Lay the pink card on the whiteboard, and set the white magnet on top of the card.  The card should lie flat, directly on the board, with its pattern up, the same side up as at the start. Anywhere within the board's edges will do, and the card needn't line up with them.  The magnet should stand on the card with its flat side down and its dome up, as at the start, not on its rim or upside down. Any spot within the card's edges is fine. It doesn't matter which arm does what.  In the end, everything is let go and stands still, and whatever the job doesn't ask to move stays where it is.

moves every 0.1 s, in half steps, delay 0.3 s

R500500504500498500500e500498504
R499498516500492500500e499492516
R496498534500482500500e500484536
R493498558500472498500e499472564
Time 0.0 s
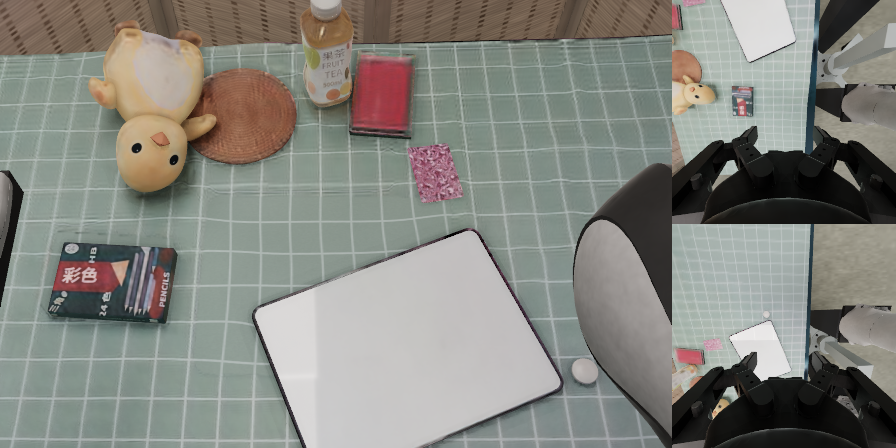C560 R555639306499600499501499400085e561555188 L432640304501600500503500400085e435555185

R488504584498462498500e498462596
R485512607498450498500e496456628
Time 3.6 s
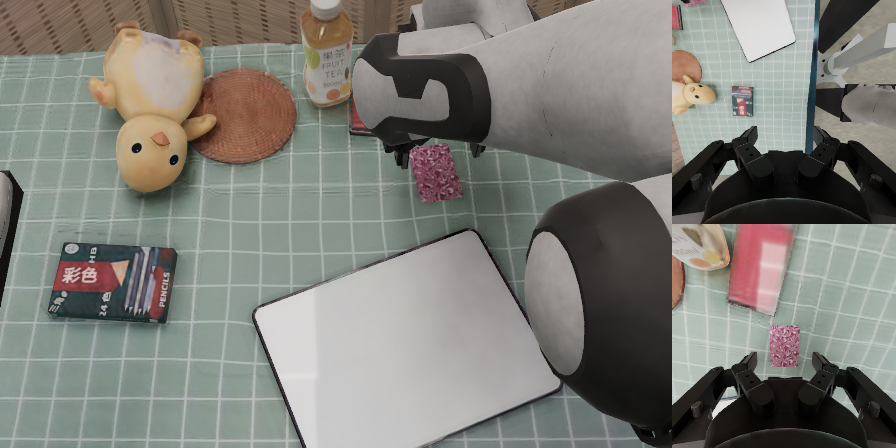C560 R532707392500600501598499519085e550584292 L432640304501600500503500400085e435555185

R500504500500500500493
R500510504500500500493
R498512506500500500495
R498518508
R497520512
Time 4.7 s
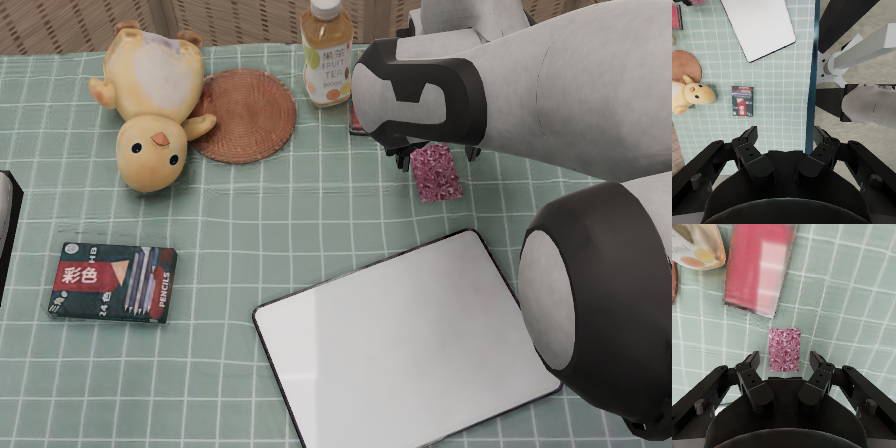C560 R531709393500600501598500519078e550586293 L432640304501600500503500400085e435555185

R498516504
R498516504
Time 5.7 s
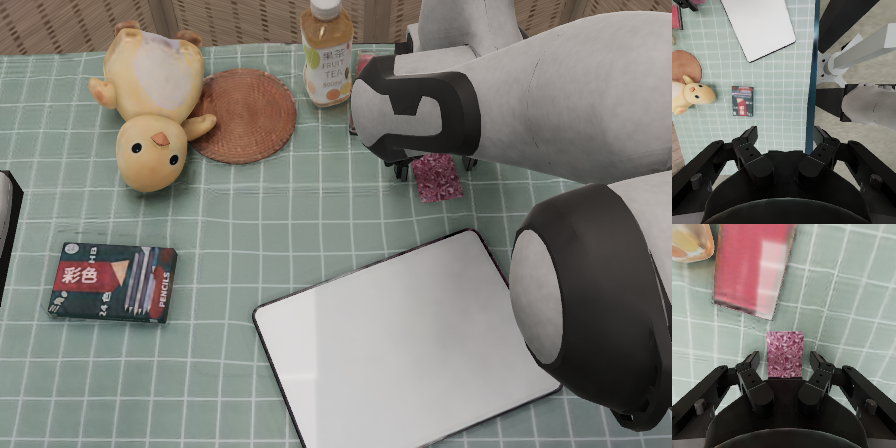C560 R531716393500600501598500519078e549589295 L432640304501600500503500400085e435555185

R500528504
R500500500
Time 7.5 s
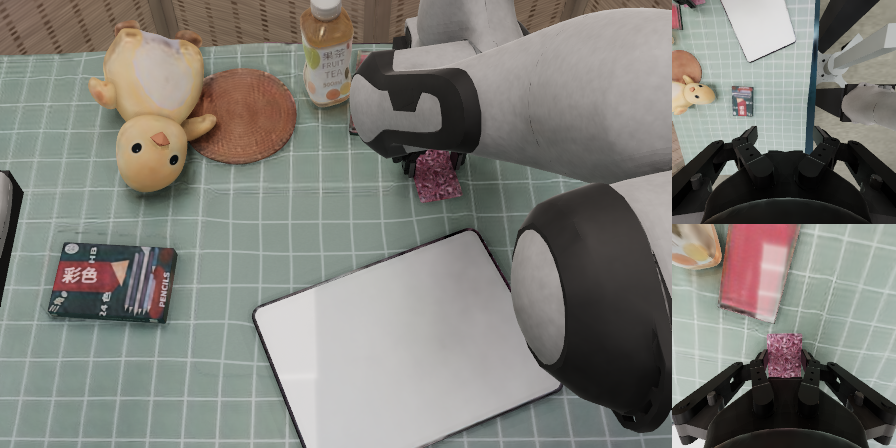C560 R531714394500600502598500519050e550589295 L432640304501600500503500400085e435555185

R504492490
R504482490
R504474490
R504466490
R505458488
R505464486
R505474482
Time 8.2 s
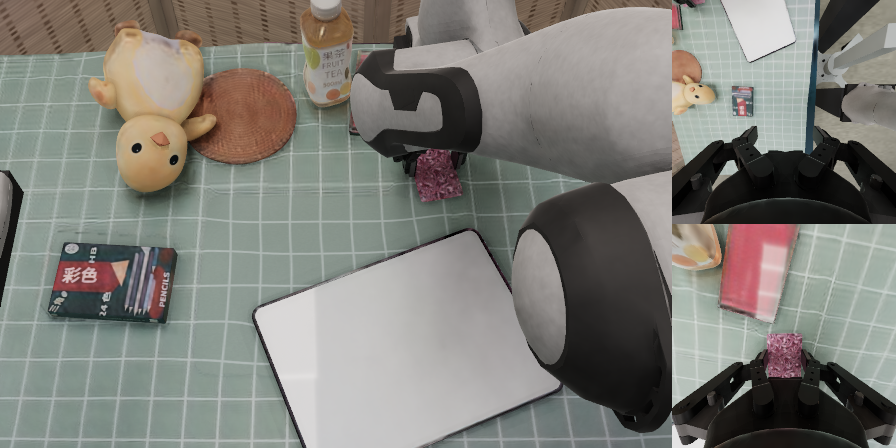C560 R531713395500600502598500519050e550589295 L432640304501600500503500400085e435555185

R505486478494502498490
R505496476492502498490
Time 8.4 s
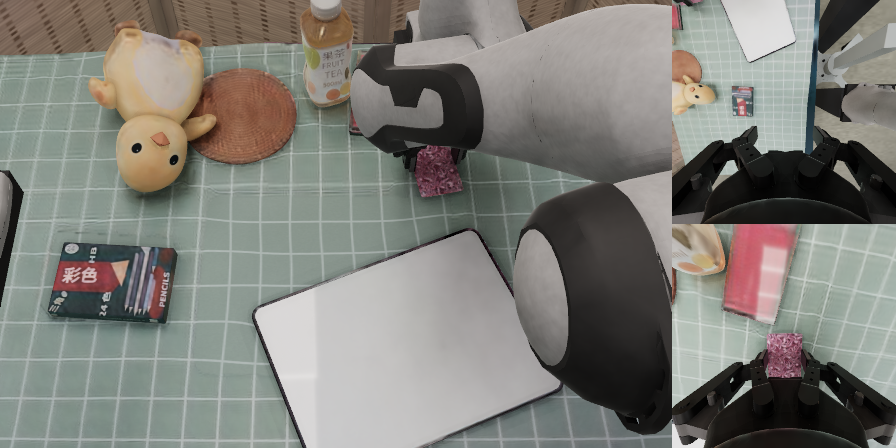C560 R531711395500600503598500519050e550588294 L432640304501600500503500400085e435555185

R500500500500500500490
R500500500
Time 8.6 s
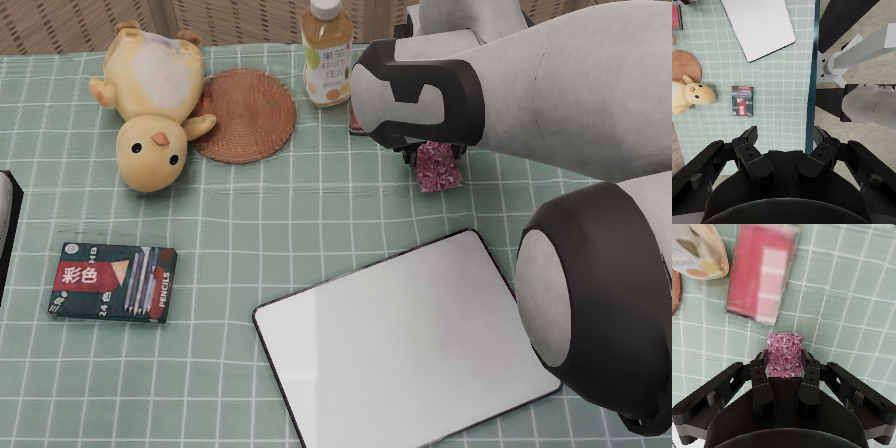C560 R531710396500600504598500519050e550587294 L432640304501600500503500400085e435555185

hold
hold
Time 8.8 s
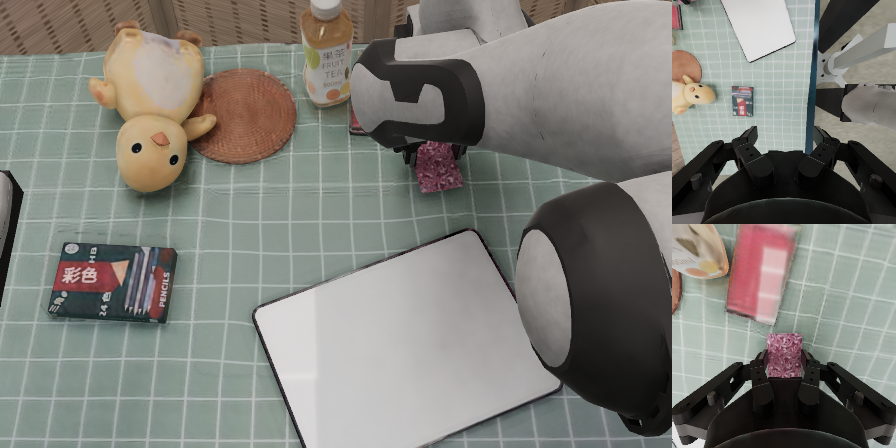C560 R531710396500600503598500519050e550587294 L432640304501600500503500400085e435555185

hold
hold
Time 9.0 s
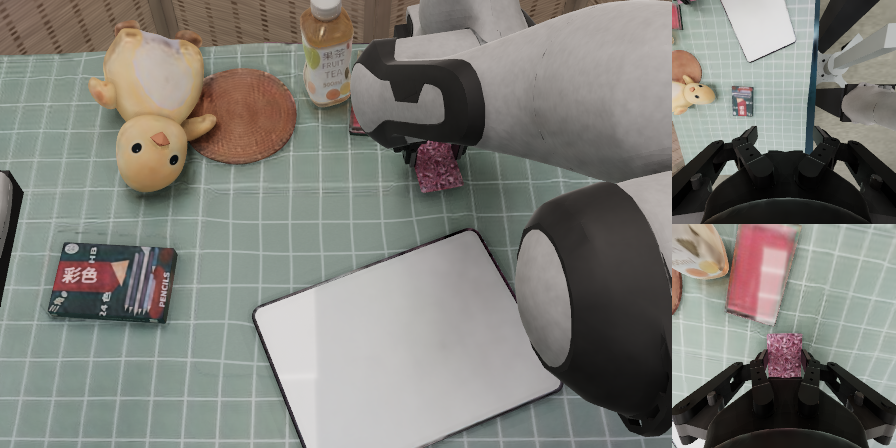C560 R531710396500600504598500519050e550587294 L432640304501600500503500400085e435555185

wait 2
R498490492
R499478486
R494474464
R491470440
R486472415
R485476397
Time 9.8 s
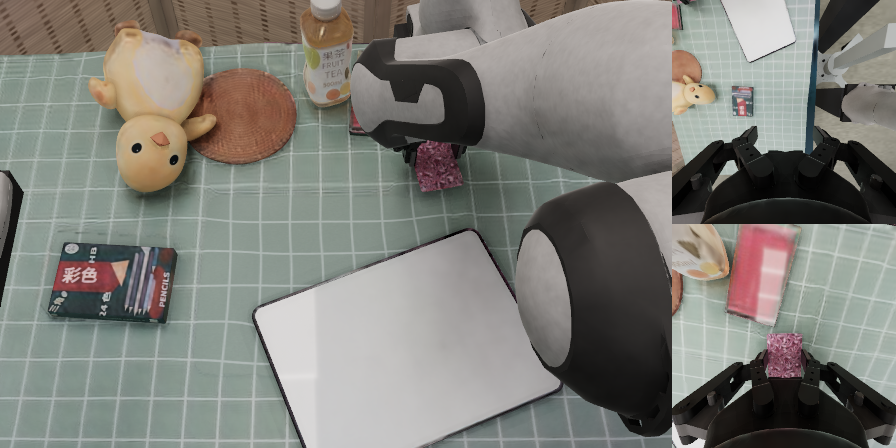C560 R531710396500600504598500519050e550587294 L432640304501600500503500400085e435555185

R485478389
R487480385
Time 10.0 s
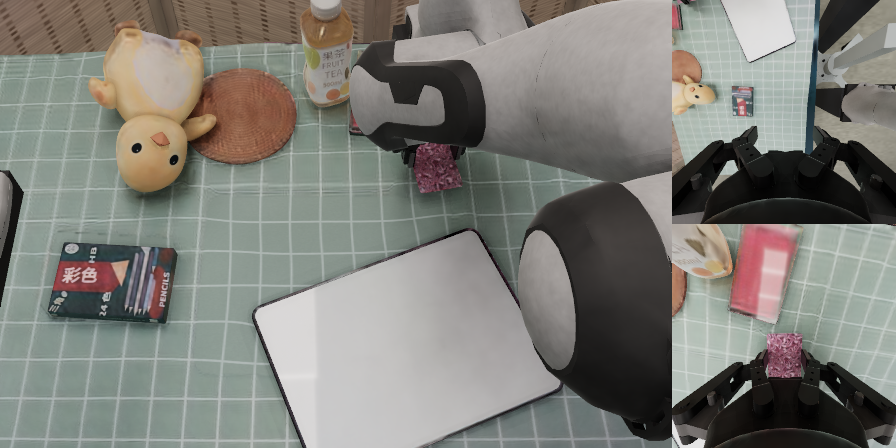C560 R530709394499600504598500520050e550585293 L432640304501600500503500400085e435555185

R489480385
R491480385
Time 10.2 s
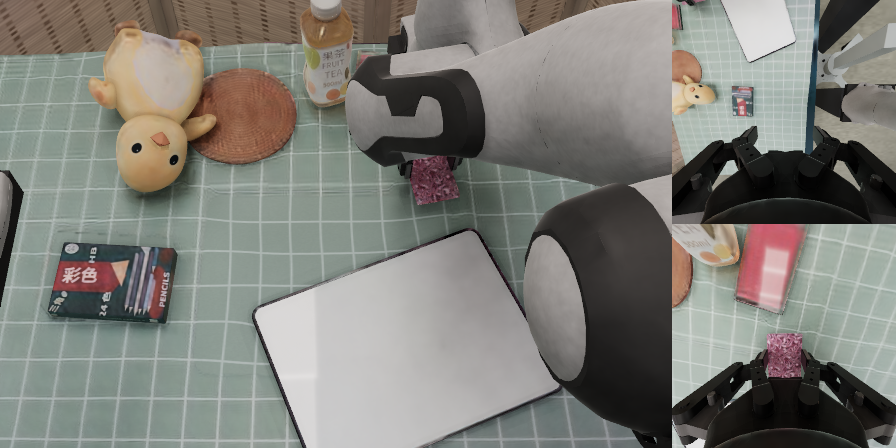C560 R529708390499600504598500521050e549583291 L432640304501600500503500400085e435555185

R491480385
R491480385
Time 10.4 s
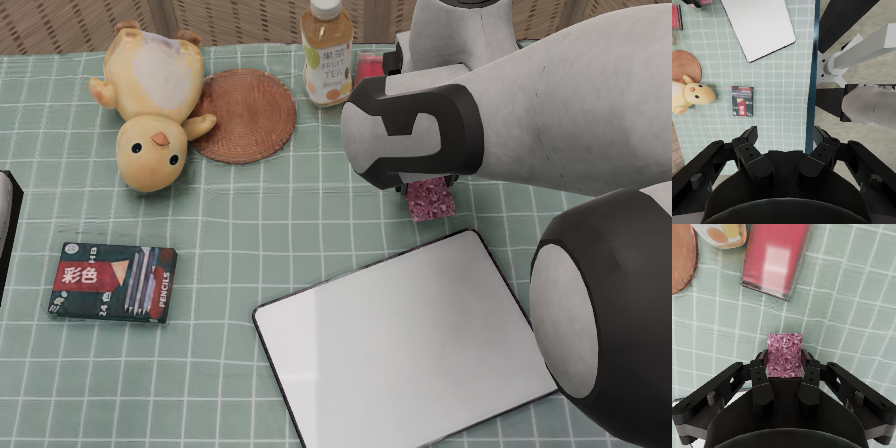C560 R527708383499600504598500522050e549578287 L432640304501600500503500400085e435555185

R491480387
R491480387
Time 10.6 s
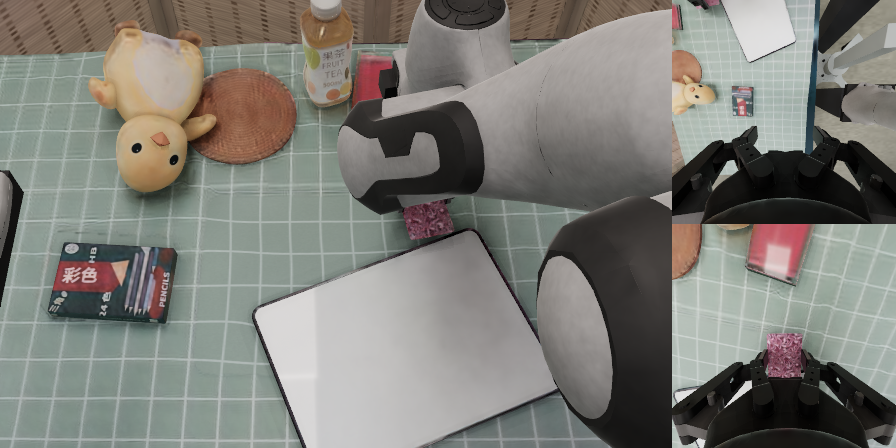C560 R526708376499600504598500522050e549575284 L432640304501600500503500400085e435555185

R493482390
R493482390
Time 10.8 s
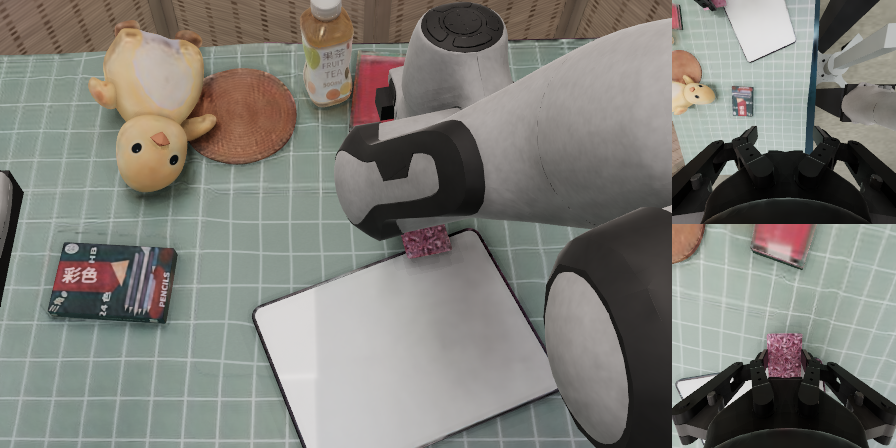C560 R525708370499600504598500522050e548571281 L432640304501600500503500400085e435555185

R493482390
R493482392
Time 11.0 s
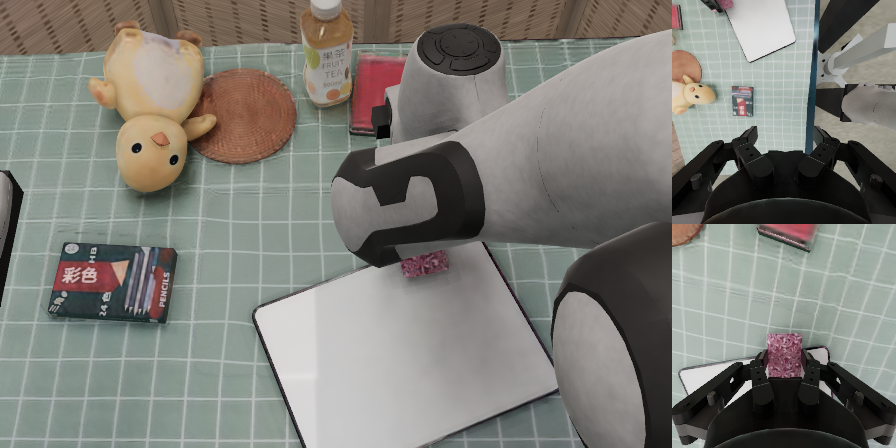C560 R524708365499600504598500522050e548569279 L432640304501600500503500400085e435555185

R493482392
R495482398
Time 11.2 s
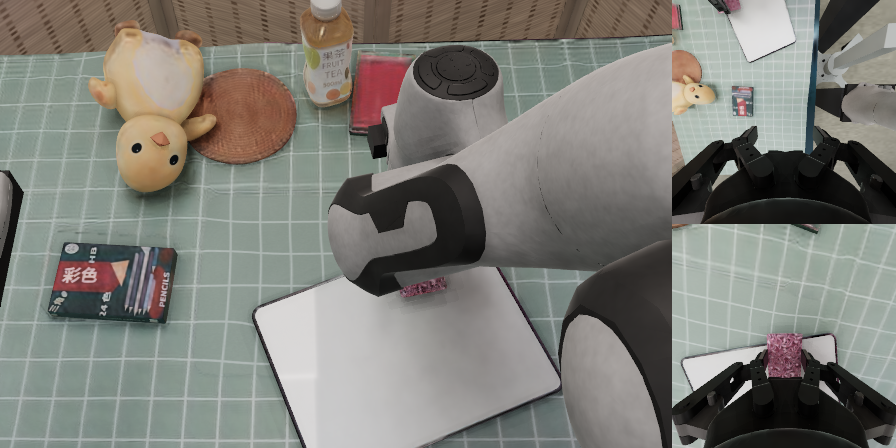C560 R522708357499600503598500521050e548566275 L432640304501600500503500400085e435555185

R498484418
R499490430
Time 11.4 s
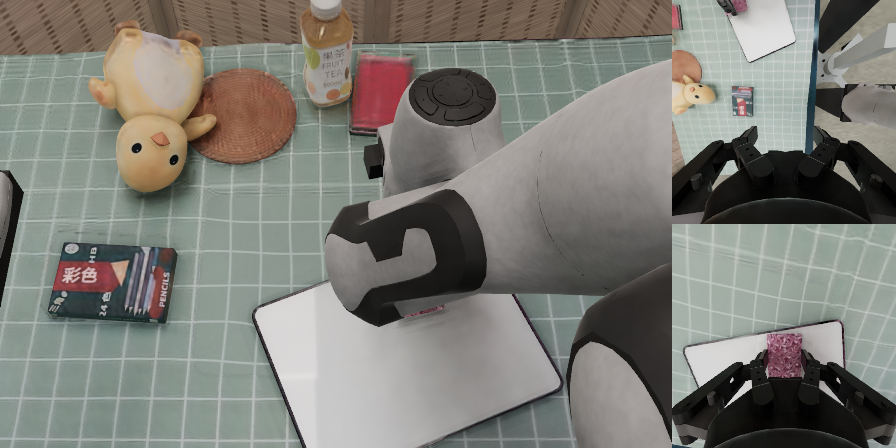C560 R521708351499600503598500521050e547564272 L432640304501600500503500400085e435555185

R501494440
R501498446
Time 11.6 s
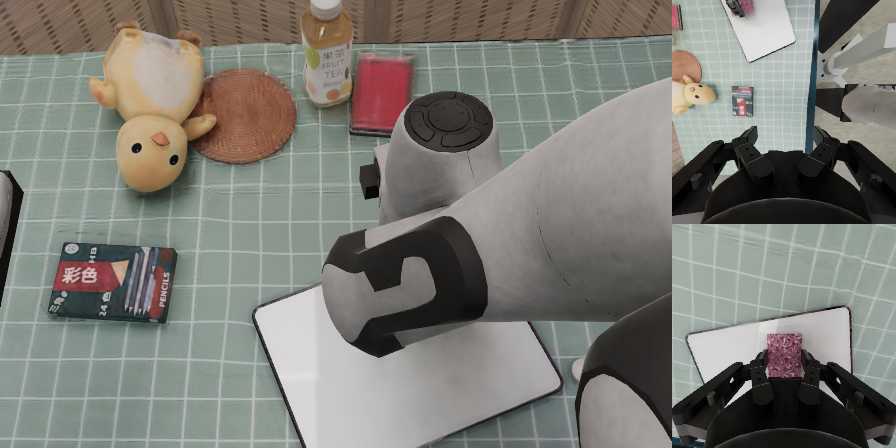C560 R520708345499600503598500522050e547562270 L432640304501600500503500400085e435555185

R502498456
R502502464
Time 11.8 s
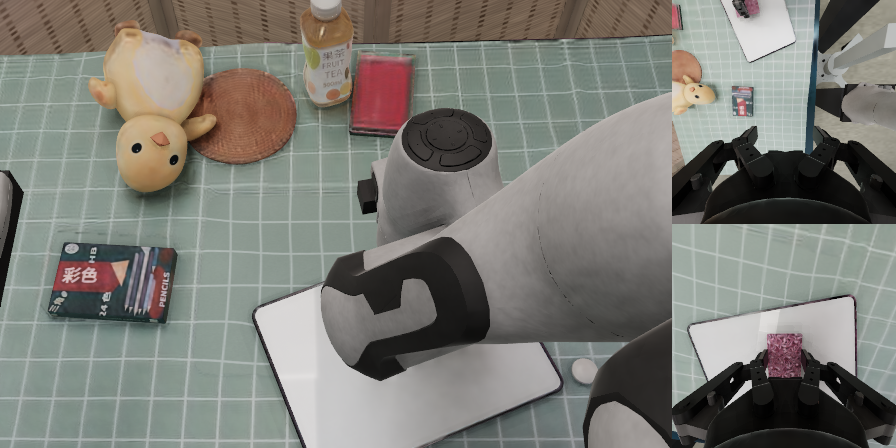C560 R520708341499600503598500522050e547561268 L432640304501600500503500400085e435555185

R503502472
R503506476
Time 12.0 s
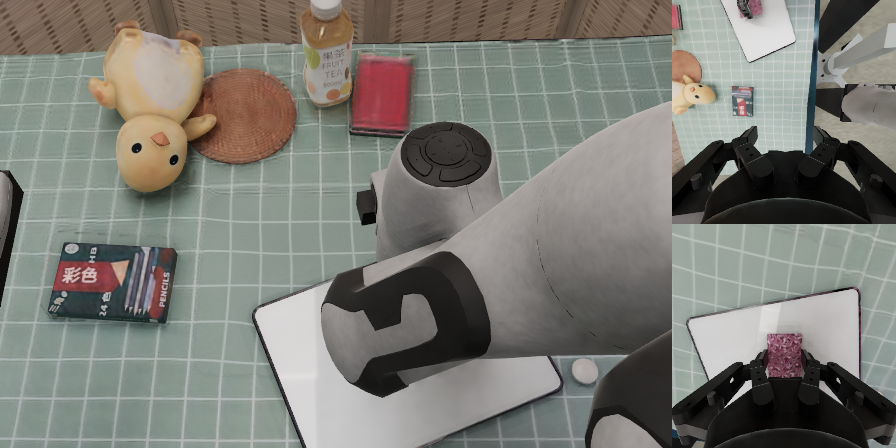C560 R520709338499600503598500522050e547560267 L432640304501600500503500400085e435555185

R503508478
R503512480
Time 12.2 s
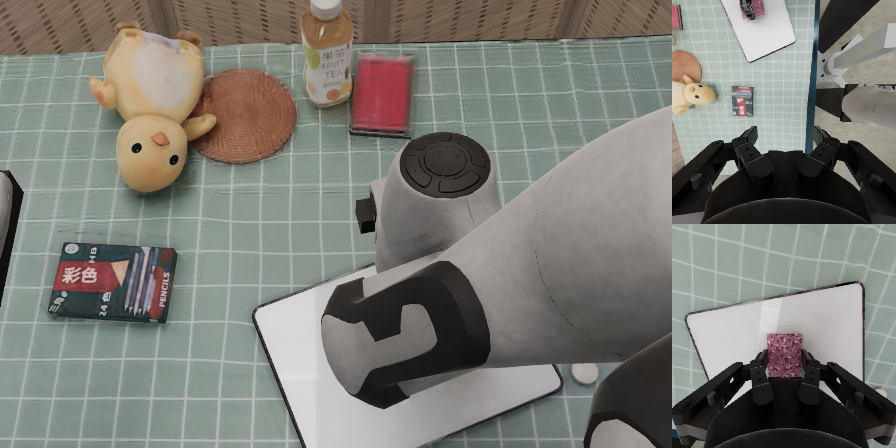C560 R519709337499600503598500522050e547560267 L432640304501600500503500400085e435555185

R503516482
R503514486
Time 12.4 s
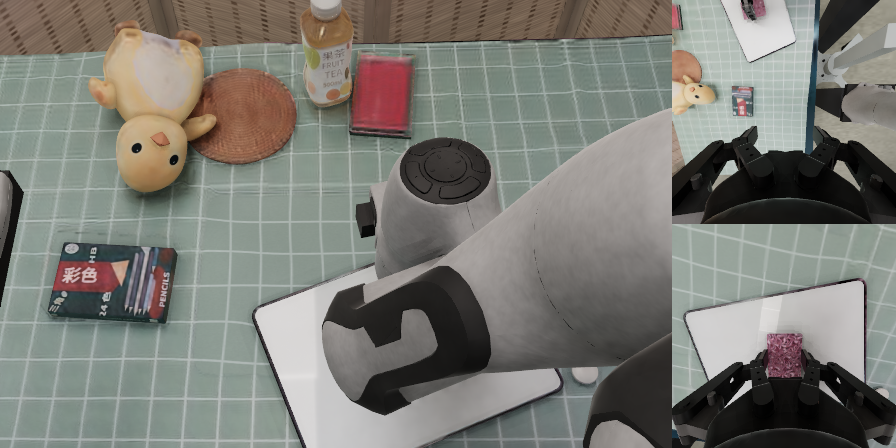C560 R519710336499600504598500521050e547560267 L432640304501600500503500400085e435555185

R503510488
R502506490
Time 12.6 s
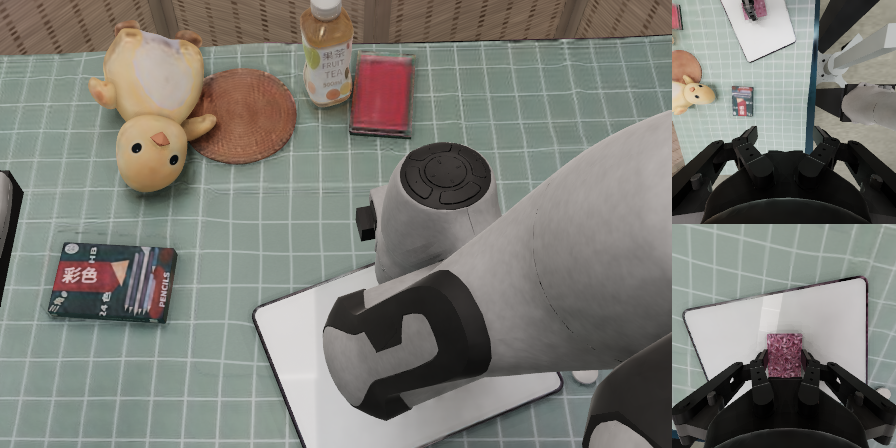C560 R519710336499600504598500521050e547560267 L432640304501600500503500400085e435555185

R502504490
R502502490
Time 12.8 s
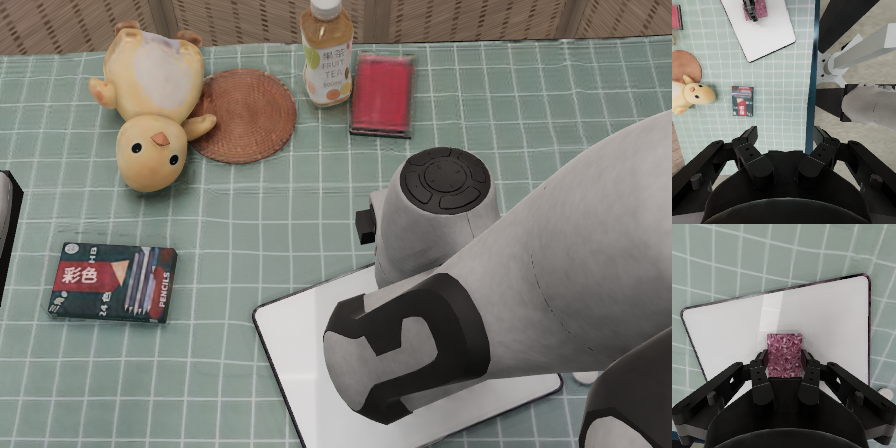C560 R519711335499600504598500521050e546560267 L432640304501600500503500400085e435555185

R504502490
R504502492
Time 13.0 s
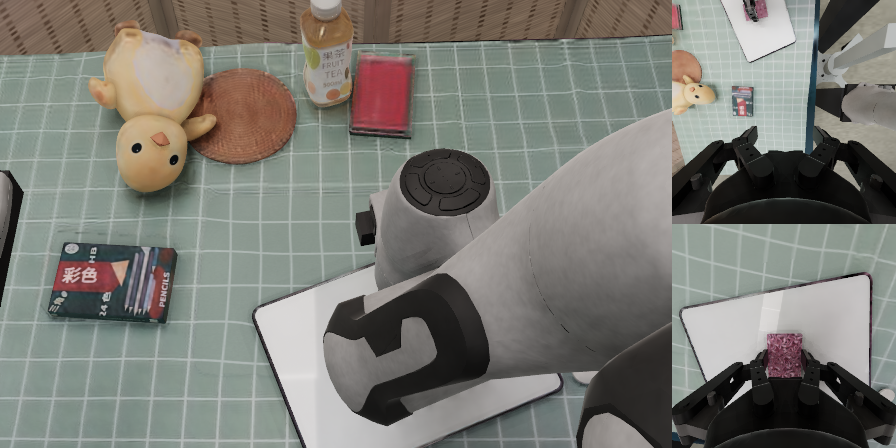C560 R519711335499600504598500521050e546561268 L432640304501600500503500400085e435555185

R504502494
R504500496
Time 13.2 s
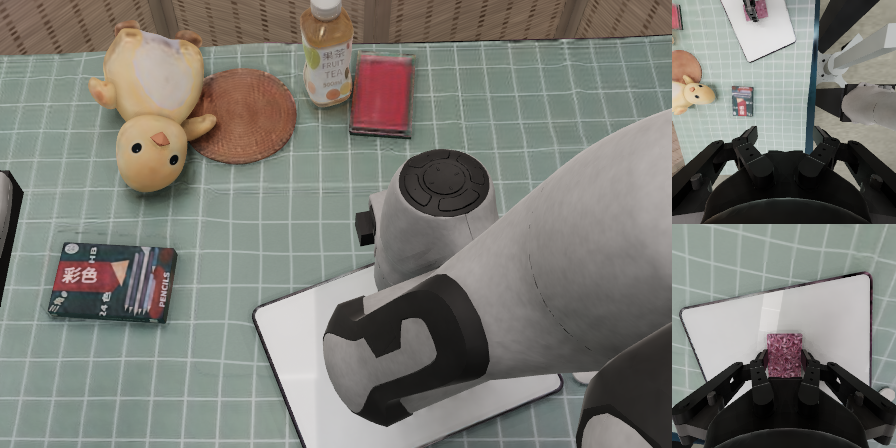C560 R519712335499600504598500521050e546561268 L432640304501600500503500400085e435555185

hold
hold
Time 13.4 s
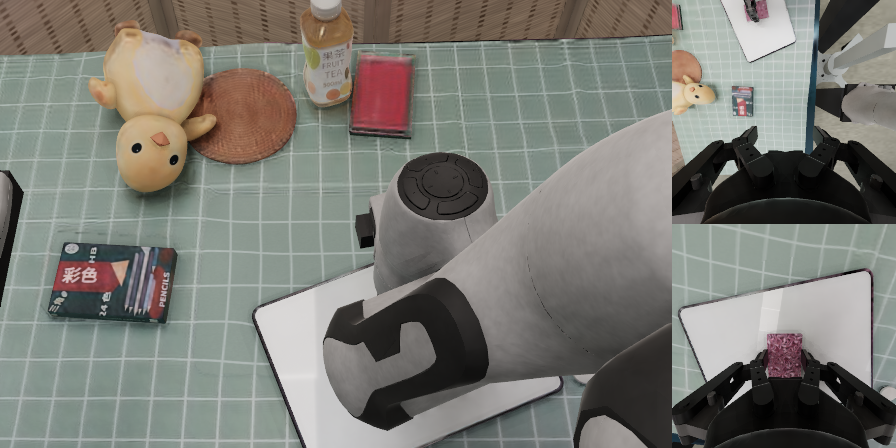C560 R519712334499600504598500520050e546561267 L432640304501600500503500400085e435555185

hold
hold
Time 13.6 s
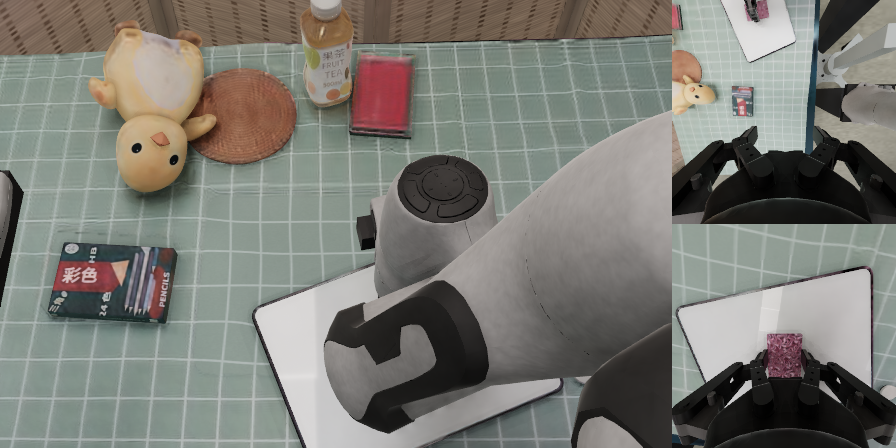C560 R520712334500600504598500519050e546561267 L432640304501600500503500400085e435555185

hold
R500496500500500500528
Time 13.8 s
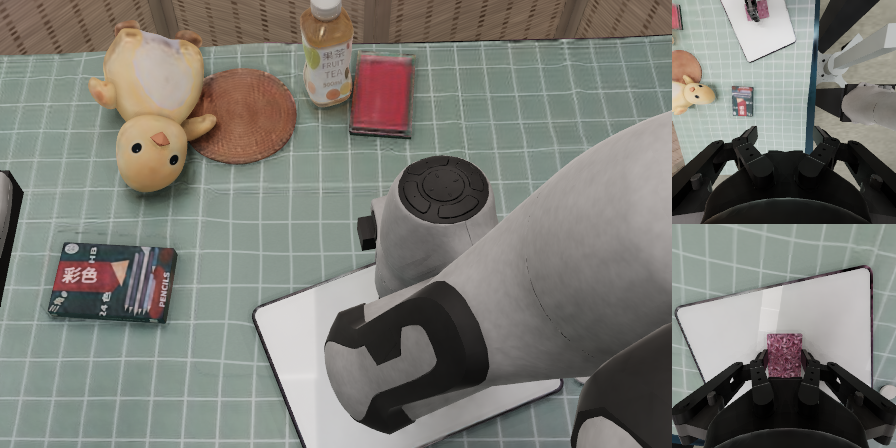C560 R520712334500600504598500519050e546561267 L432640304501600500503500400085e435555185

R500496500500500500528
R500496500500500500527
R500496500500500500518
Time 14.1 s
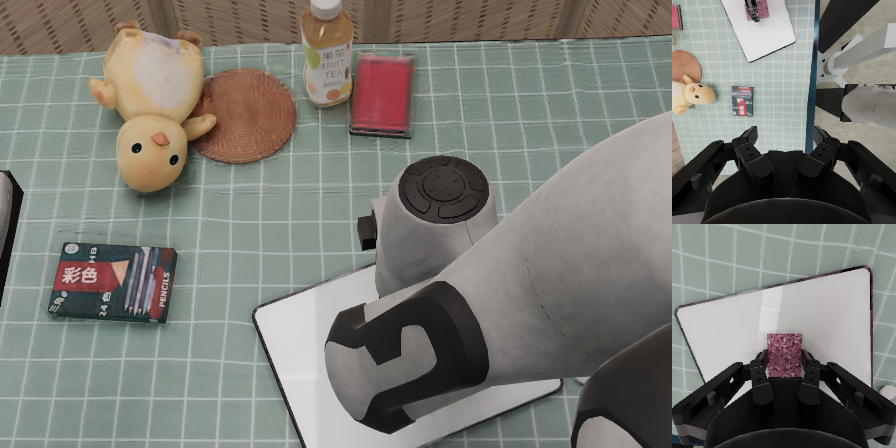C560 R520712334500600504598500519051e546561267 L432640304501600500503500400085e435555185

R500488500500500500509
R500480500
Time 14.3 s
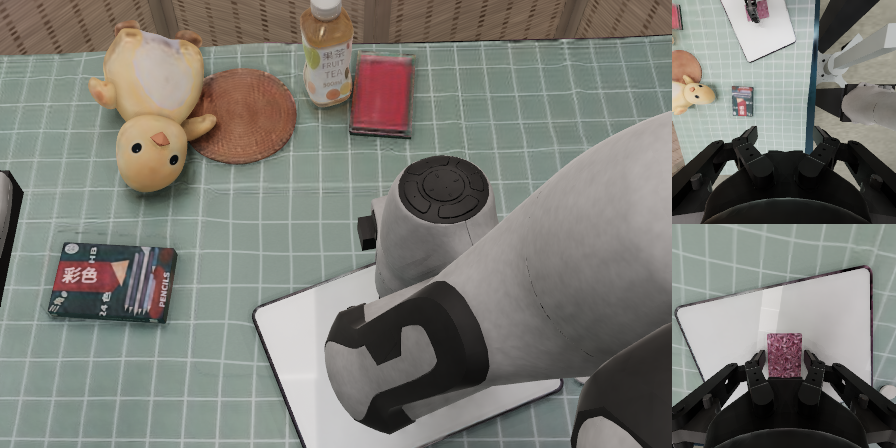C560 R520712334500600504598500519065e546561267 L432640304501600500503500400085e435555185

R508470498
R514462495
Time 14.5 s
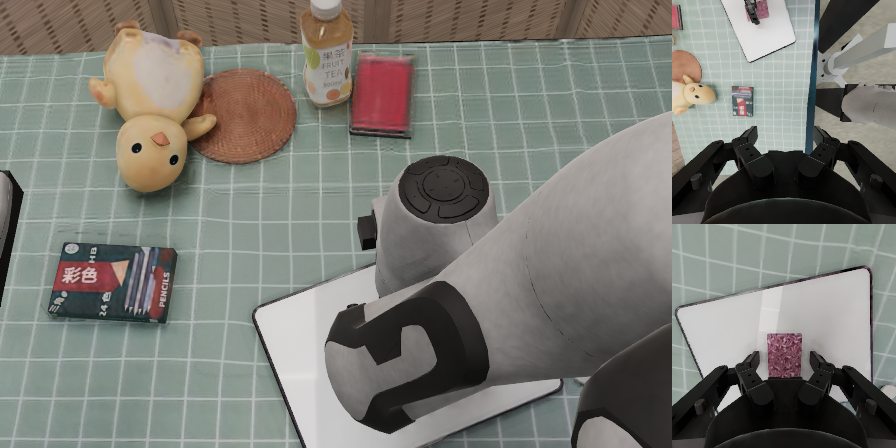C560 R520712334500600504598500519078e546560267 L432640304501600500503500400085e435555185

R531462487496510500500
R547464484494518500500
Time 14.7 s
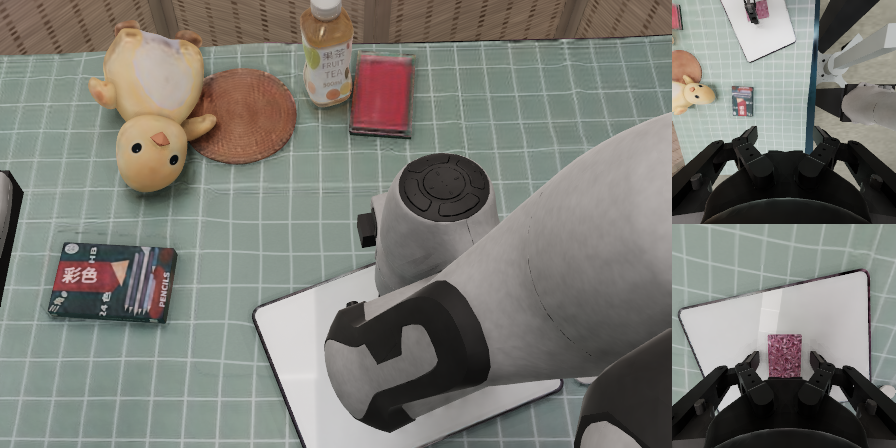C560 R520711335499600505598500519078e546560267 L432640304501600500503500400085e435555185

R559472483494534500500
R563480483494544502500
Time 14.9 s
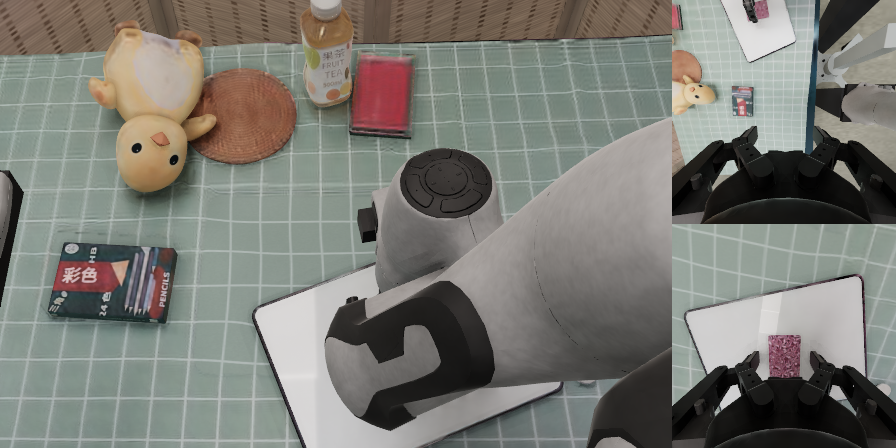C560 R520709335499600506598500519078e546559266 L432640304501600500503500400085e435555185

R563488481494552502478
R561492479494554502478
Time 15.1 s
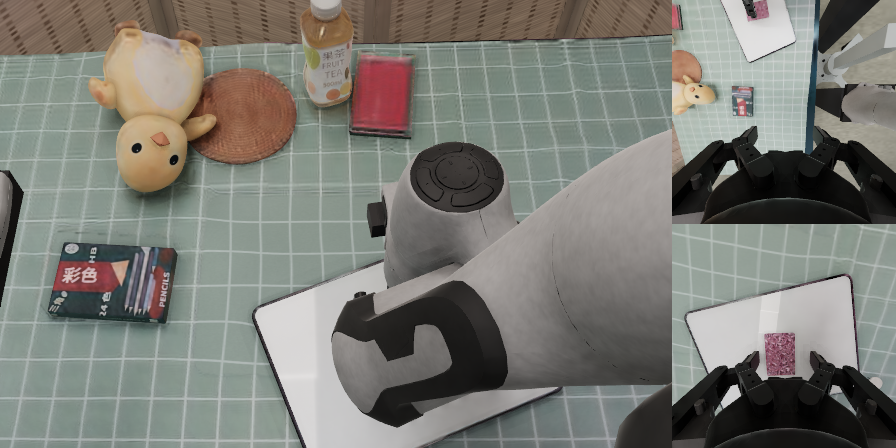C560 R523706335500600506599499515078e548557263 L432640304501600500503500400085e435555185

R559496481494556502481
R559496481494558502491
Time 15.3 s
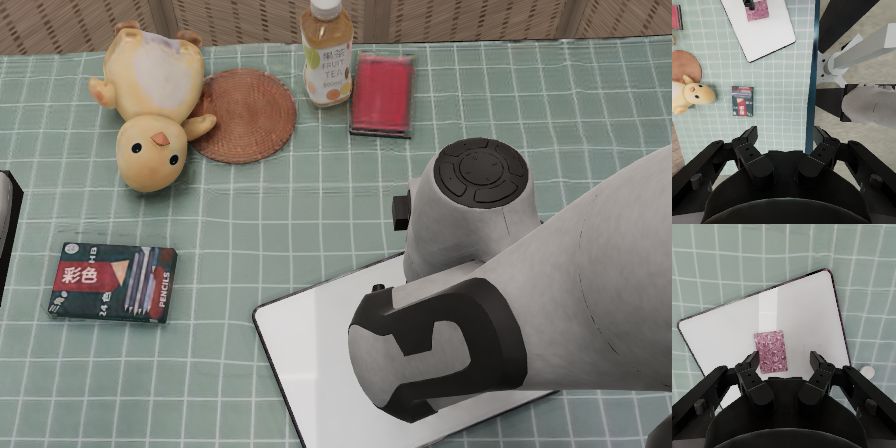C560 R527705335500600506600499504077e549556261 L432640304501600500503500400085e435555185

R557496483494558504500
R557496483494558504500
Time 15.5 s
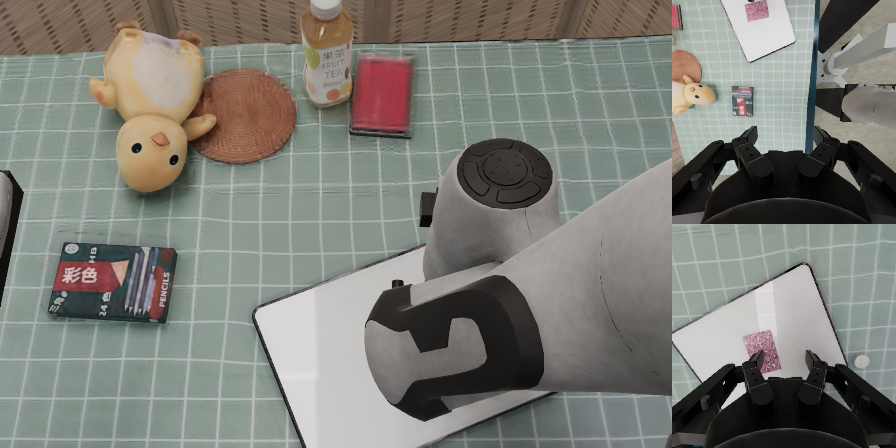C560 R532705334501600505600499491061e550556260 L432640304501600500503500400085e435555185

R557496483496556504500
R557496483496556504500
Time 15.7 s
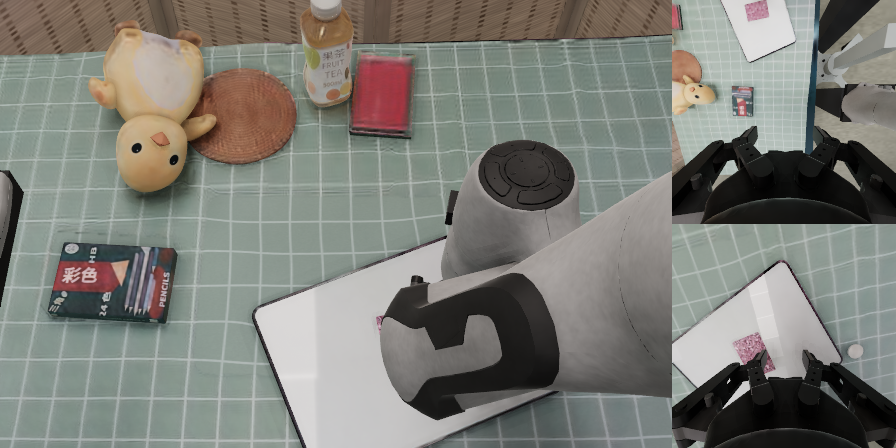C560 R536705333502600505597499477056e551555259 L432640304501600500503500400085e435555185

R557496483496556504500
R557496485496558504500
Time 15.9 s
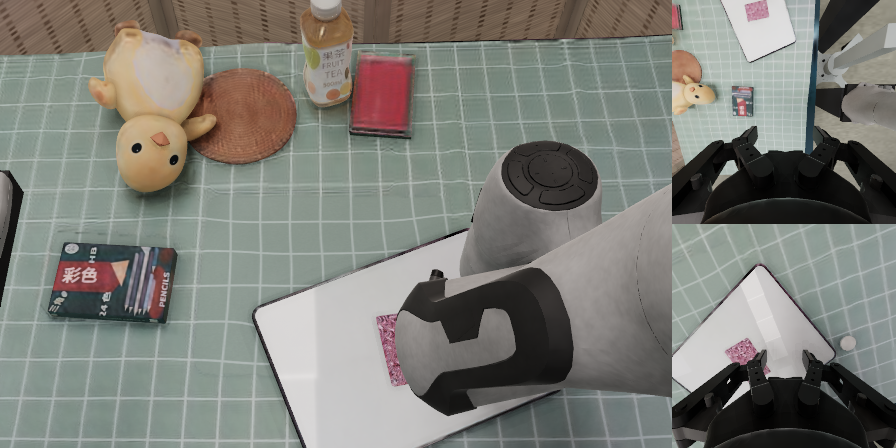C560 R539705333502600504594500467056e552555259 L432640304501600500503500400085e435555185

R557496485496558504500
R557496487496558504500
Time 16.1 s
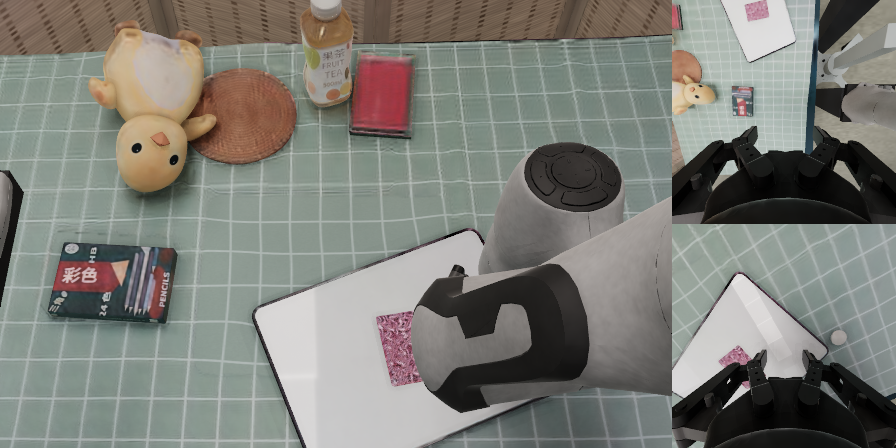C560 R544705332502600504589500454056e553555258 L432640304501600500503500400085e435555185

R555498485496556504500
R555498485496556504500
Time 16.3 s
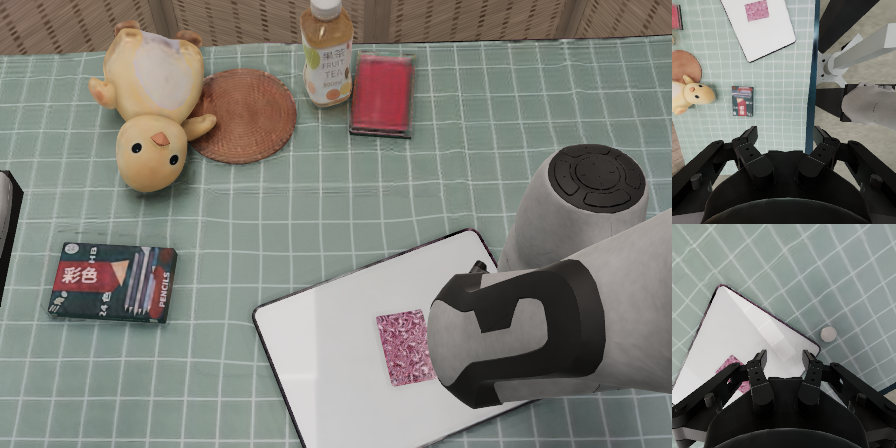C560 R549705331502600503580500440056e554554258 L432640304501600500503500400085e435555185

R553498484496556504500
R553498486496556504500
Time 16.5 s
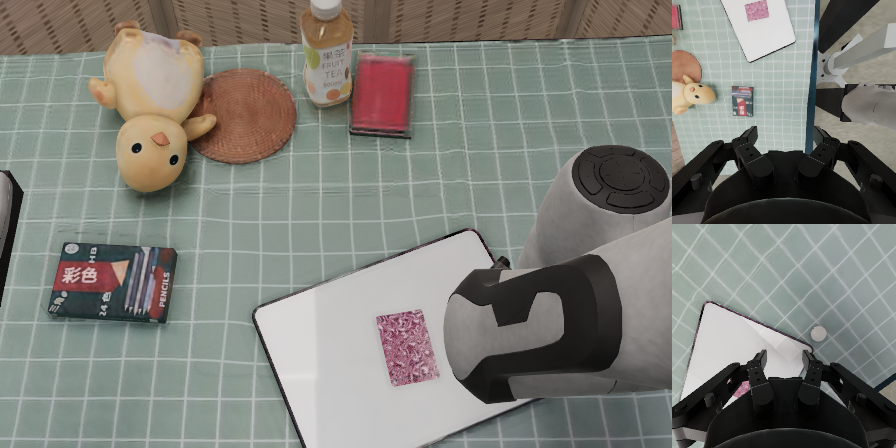C560 R553704331502600503570500429056e555554258 L432640304501600500503500400085e435555185

R535498488496542504500
R531500487496542504500
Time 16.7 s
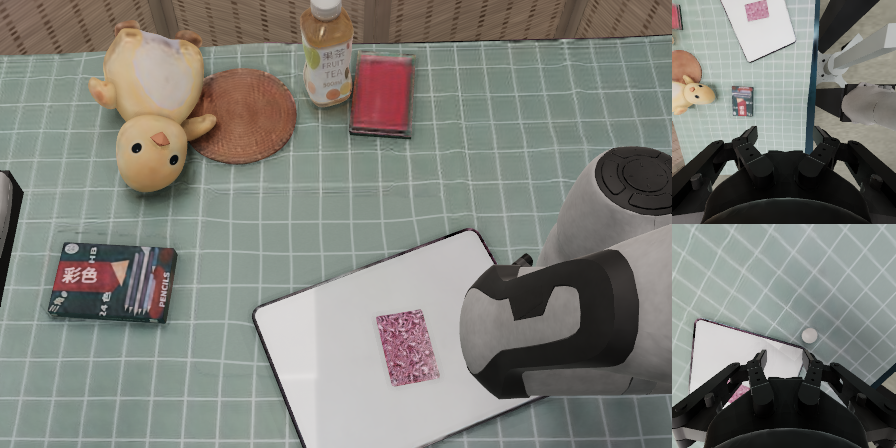C560 R558705330503600502560500420056e556554257 L432640304501600500503500400085e435555185

R527500487496542504500
R521500489496536504500
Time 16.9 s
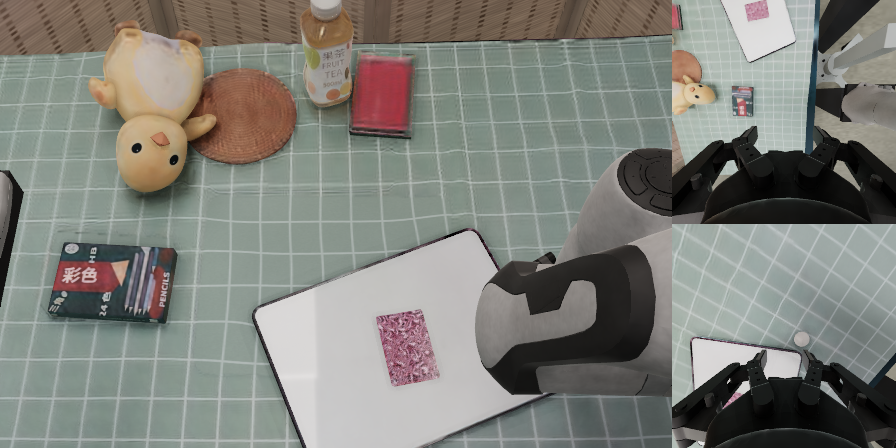C560 R561705330503600502552500414056e556554257 L432640304501600500503500400085e435555185

R521502489496536506500
R518504491496536506500
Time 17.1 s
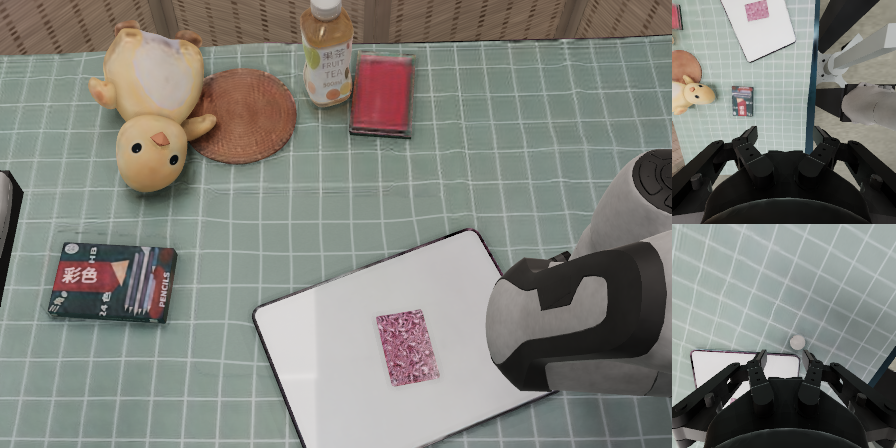C560 R564705330503600502541500409056e557554257 L432640304501600500503500400085e435555185

R518506491496536504500
R518510491496532504500
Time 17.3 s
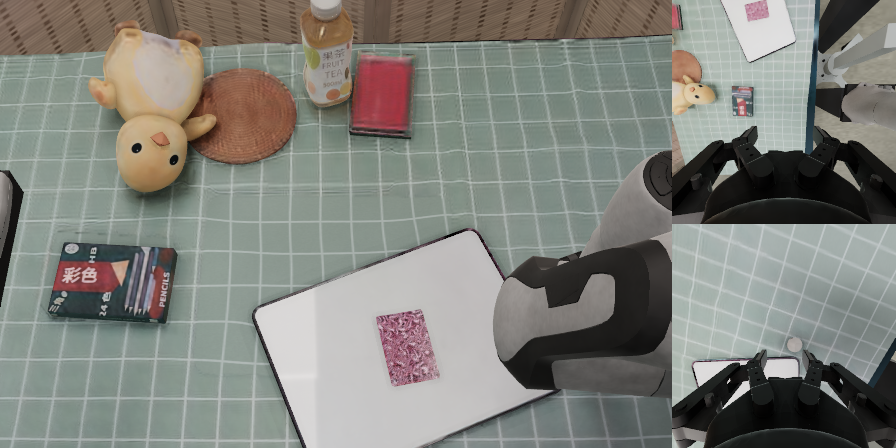C560 R566705329503600502532501405056e557554257 L432640304501600500503500400085e435555185

R516514491496530504500
R510512492496520504500
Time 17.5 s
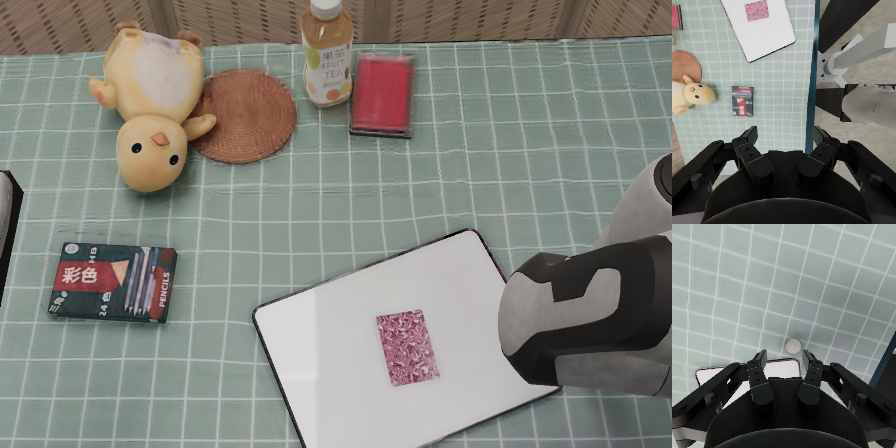C560 R567705329502600502524501403056e558554257 L432640304501600500503500400085e435555185

R506516494496514504500
R504518496496508502500
